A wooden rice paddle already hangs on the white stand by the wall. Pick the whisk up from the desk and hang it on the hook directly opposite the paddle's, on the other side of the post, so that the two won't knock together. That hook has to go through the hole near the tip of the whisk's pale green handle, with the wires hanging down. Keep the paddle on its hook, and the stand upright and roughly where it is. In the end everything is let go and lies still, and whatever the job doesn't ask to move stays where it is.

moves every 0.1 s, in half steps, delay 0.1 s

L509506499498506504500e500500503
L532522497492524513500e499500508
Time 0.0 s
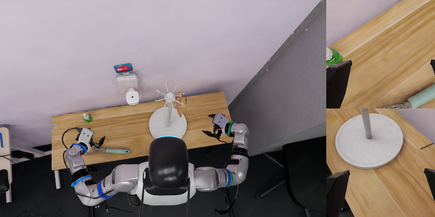C570 R553772330428559537545499589080e575739267 L424772317532563571589505455080e432734247

L563544492484550526500e494500516
L589564481478574538500e493500525
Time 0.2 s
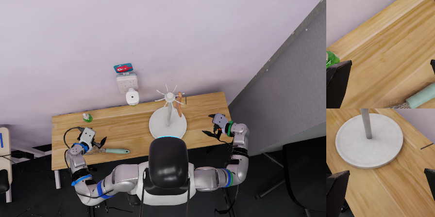C570 R553772330428559537545499589080e575739267 L429775317537566565584507446080e432734248

L603576462474592543500e492500527
L604580442473602546500e492498527
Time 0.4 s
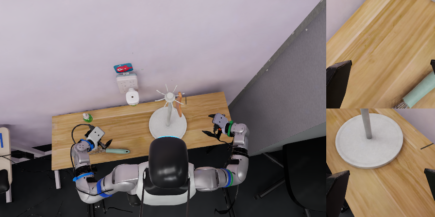C570 R553772330428559537545499589080e575739267 L436780315542573554571511431080e431734249

L590576427475606544500e492498527
L571566423477600540500e494498523
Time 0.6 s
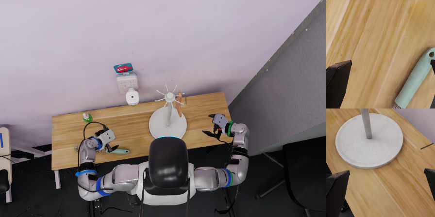C570 R553772330428559537545499589080e575739267 L445786310545582535545513412080e430734252

L550554428481582533500e495498518
L529536448489556522500e498498511
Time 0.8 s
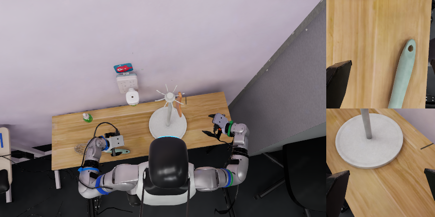C570 R553772330428559537545499589080e575739267 L451792303544588517516511402080e430734254

L514518471494530512500e498498504
L505506489498512504500
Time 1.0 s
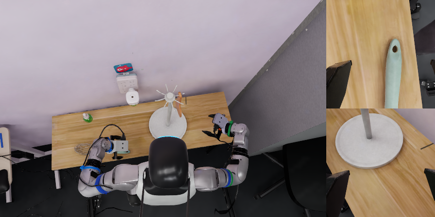C570 R553772330428559537545499589080e575739267 L453795298540591507499508400080e430733255

hold
hold
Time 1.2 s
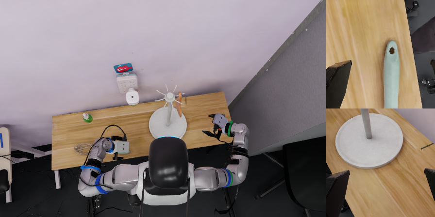C570 R553772330428559537545499589080e575739267 L453795298540591507498508400080e430733255

hold
hold
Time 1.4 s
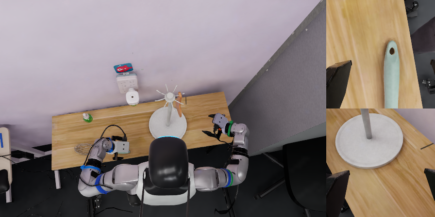C570 R553772330428559537545499589080e575739267 L453795298540591507498508400080e430733255

hold
hold
hold
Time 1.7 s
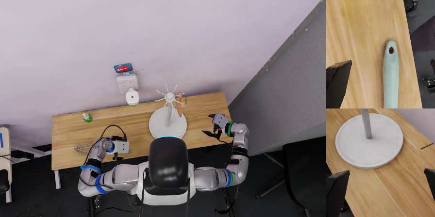C570 R553772330428559537545499589080e575739267 L453795298540592506497508400080e430733255

hold
L491520501501500502493
L481538501500500500493
L478554501500500500490
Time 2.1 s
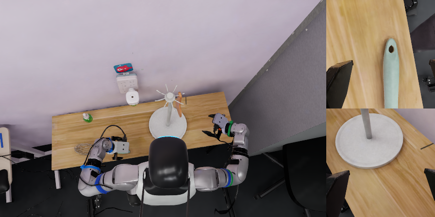C570 R553772330428559537545499589080e575739267 L452796298539592506497508400076e430734256

L482558495497500500493
L485560493497500500489
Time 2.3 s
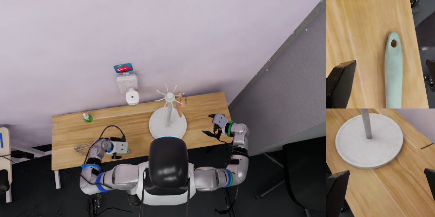C570 R553772330428559537545499589080e575739267 L450802299539592507497509400068e431736258

L487562492497500500492
L494548492497500500489
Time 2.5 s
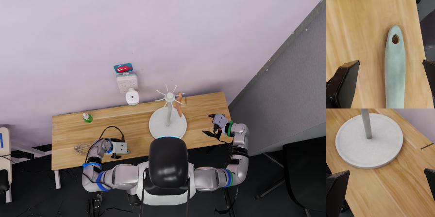C570 R553772330428559537545499589080e575739267 L449807300539592507497509400061e433738261

L499534491497500500493
L501520492497500500489
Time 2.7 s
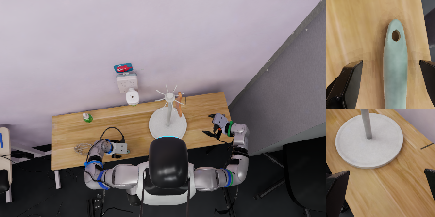C570 R553772330428559537545499589080e575739267 L448810299539592506497508400054e434739262

L504514495499500498492
L505510497499500498460
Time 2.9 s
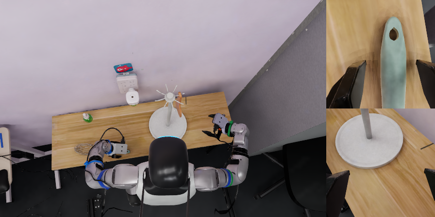C570 R553772330428559537545499589080e575739267 L448811299539592506497508400049e434740263

L506506498500500500460
L504504499500500500468
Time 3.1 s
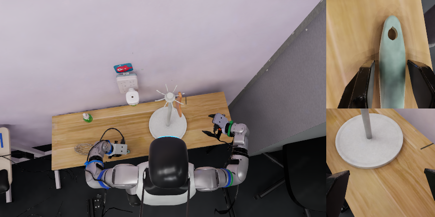C570 R553772330428559537545499589080e575739267 L448812298539592506496508400019e434740263

L504502499502500499482
L505502497500498497482
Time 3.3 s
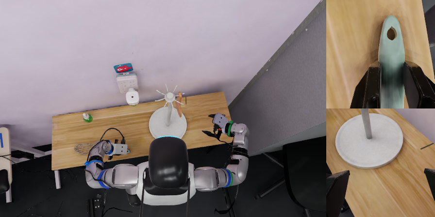C570 R553772330428559537545499589080e575739267 L448812299538592506496508400019e434740263

L505502497499498498482
L503490498
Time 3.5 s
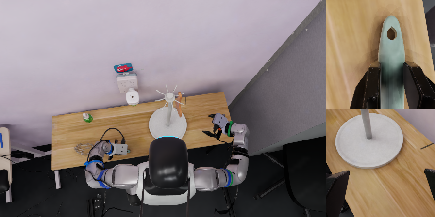C570 R553772330428559537545499589080e575739267 L448812299538592507496509400019e434740263

L502480496
L507436500500500497490
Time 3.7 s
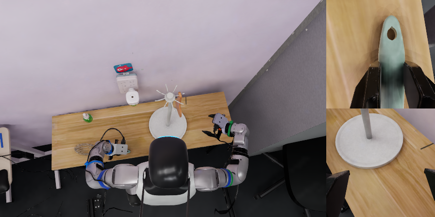C570 R553772330428559537545499589080e575739267 L448812298538592505496507400019e434740262

L511394512504498495490
L533370519505496479490
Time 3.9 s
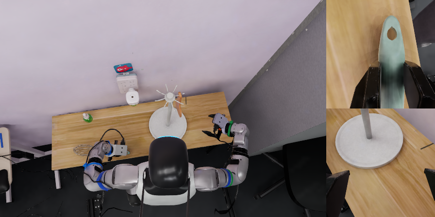C570 R553772330428559537545499589080e575739267 L448807296538593504496506400019e432737259

L549366524508494463490
L556368524507492454490
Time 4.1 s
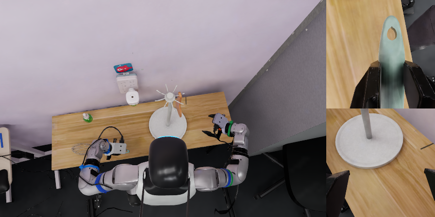C570 R553772330428559537545499589080e575739267 L452793297545589505498506400019e429732255

L558370523508492453490
L541412520507494468490
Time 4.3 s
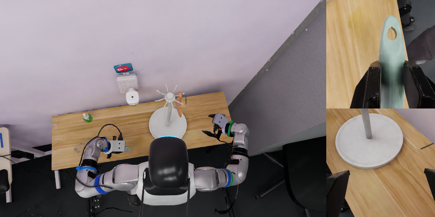C570 R553772330428559537545499589080e575739267 L456783298557582507502508400019e428729254

L519452513506496484490
L504482509504498495490
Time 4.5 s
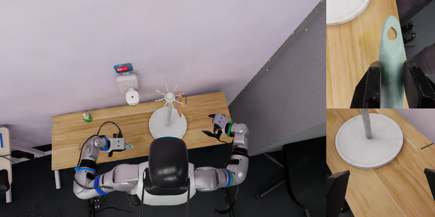C570 R553772330428559537545499589080e575739267 L458778299561579509503508400019e427728253

L502488506
L499490506
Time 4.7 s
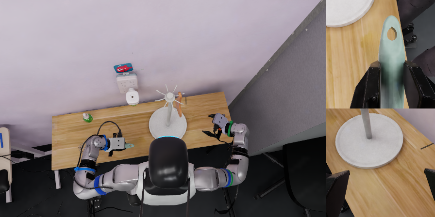C570 R553772330428559537545499589080e575739267 L459778300562578509504509400019e427728253

L499492506
L500494503
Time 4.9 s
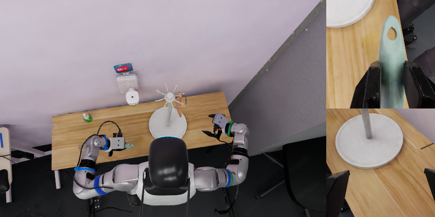C570 R553772330428559537545499589080e575739267 L459777300562578510504509401019e427728253

hold
hold
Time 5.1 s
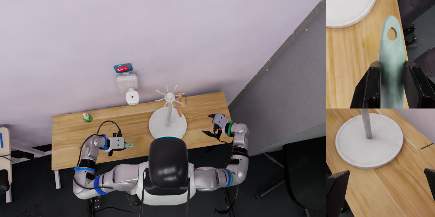C570 R553772330428559537545499589080e575739267 L459777300562578510504509401019e427728253

hold
hold
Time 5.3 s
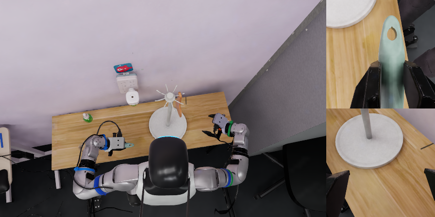C570 R553772330428559537545499589080e575739267 L459776300562578510504510401019e427728253

hold
L505494511502498496490e501504504
L519474538507488483490e504514512
L538444576515476465490e510526525
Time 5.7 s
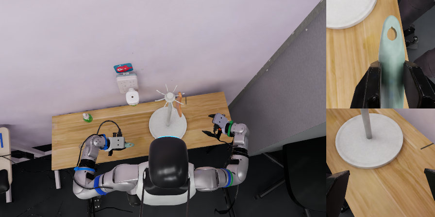C570 R553772330428559537545499589080e575739267 L460775302564576512505511401019e427729254

L557412602517466444490e517540535
L566378612517466427490e522544548
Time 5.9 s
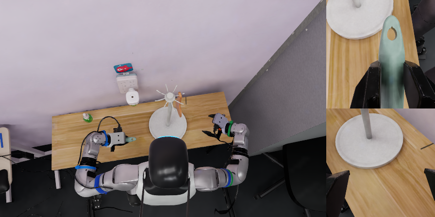C570 R553772330428559537545499589080e575739267 L465767311573564523516516403019e429732257

L570350607514472415490e529544558
L570330590511484407490e533540567
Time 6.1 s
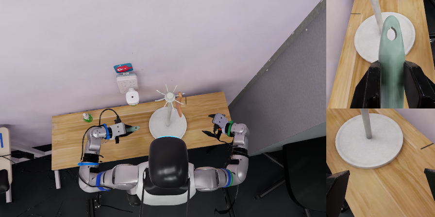C570 R553772330428559537545499589080e575739267 L472754322584543533529516406019e431736262

L566324563505496406490e537536570
L559332535501510411490e537526567
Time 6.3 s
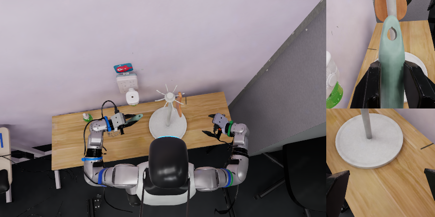C570 R553772330428559537545499589080e575739267 L478738329592516536535510407019e434739268

L546348514500520424490e536518562
L536378499500522441490e531510551
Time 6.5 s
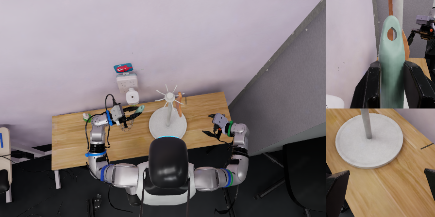C570 R553772330428559537545499589080e575739267 L482723331595493531531503405019e437741274

L521422495500518461490e520506532
L511466495499510481490e510502515
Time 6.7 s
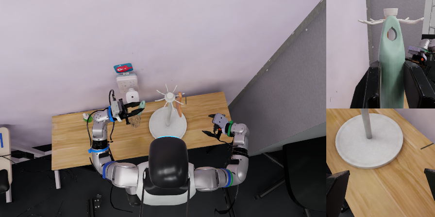C570 R553772330428559537545499589080e575739267 L484715330594480526526499404019e439741277

L508486497500504493490
L507494500
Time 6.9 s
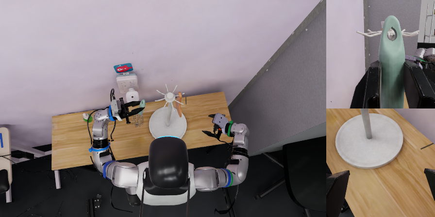C570 R553772330428559537545499589080e575739267 L484714330594478525525498403019e439742278

L507496500
L506496498
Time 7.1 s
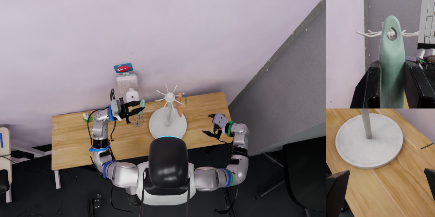C570 R553772330428559537545499589080e575739267 L484714330594478526526498403019e439742278

L506496498
L506496498
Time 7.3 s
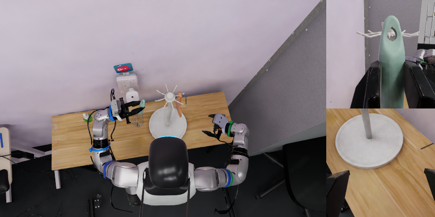C570 R553772330428559537545499589080e575739267 L484714330594478525526498403019e440742278

L504498499
hold
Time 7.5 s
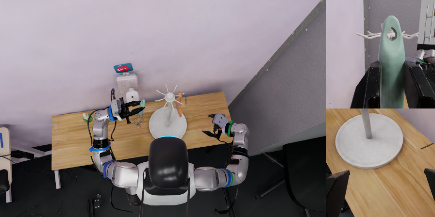C570 R553772330428559537545499589080e575739267 L484713330594477525525498403019e440742278

hold
hold
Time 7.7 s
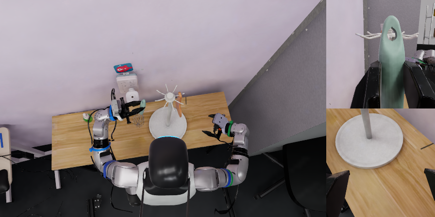C570 R553772330428559537545499589080e575739267 L484713330594477525525498403019e440742278

hold
L516500501
L532502500
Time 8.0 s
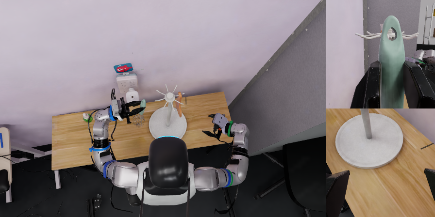C570 R553772330428559537545499589080e575739267 L485713330594477525525498403019e440742278

L541506503497498500490
L543512506
